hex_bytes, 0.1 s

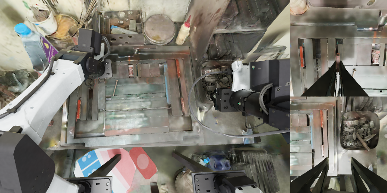R 261 447 124, -2 92 40, 100 0 5, 54. L -169 547 258, -2 94 35, 100 0 6, 8. Camera 605, 1 97 26, 100 -1 0

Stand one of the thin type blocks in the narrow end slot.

8008008008008008007047F9802805800800800FFF
